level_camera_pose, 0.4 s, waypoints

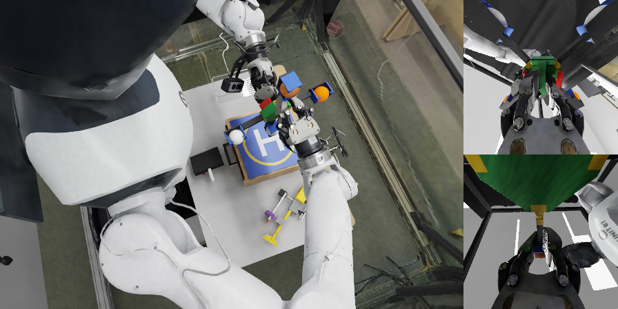R 119 539 289, -44 -25 86, -90 4 -44, 10. L 107 639 327, 30 20 -93, 66 66 35, 10. Camera 1072, 0 96 27, 100 0 0
R530635322456475586410504456010 L527660332530520407566566535010

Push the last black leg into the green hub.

R530637322456475586411504455000 L527660332530520407566566535000
